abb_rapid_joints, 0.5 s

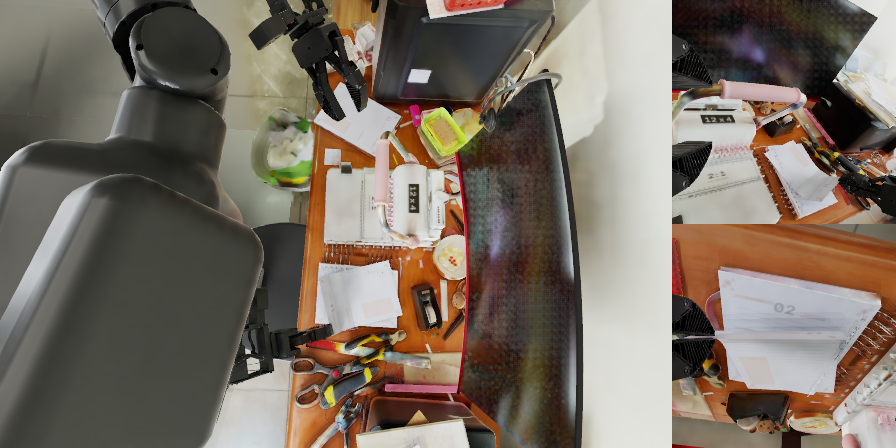R joints 35 -33 54 -118 87 44 13, 179 -71 63, 72 23 -65, 62 20 76, 1. L joints 106 50 65 -107 -14 -61 2, 167 384 308, 57 -65 -50, -71 -7 -70, 49. Camera 186 33 925, -2 19 -98, 99 13 0
T_ROB_R: MoveAbsJ [35.3,-33.0,54.1,-117.9,87.1,43.5,13.1], vmax, fine, tool0;
T_ROB_R: g_MoveTo 1.2;
T_ROB_L: MoveAbsJ [106.1,49.7,64.6,-106.8,-14.3,-60.7,1.7], vmax, fine, tool0;
T_ROB_L: g_MoveTo 48.7;

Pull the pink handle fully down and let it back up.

T_ROB_R: MoveAbsJ [35.2,-33.1,53.8,-117.9,86.2,43.1,12.7], vmax, fine, tool0;
T_ROB_R: g_MoveTo 12.2;
T_ROB_L: g_MoveTo 50.1;
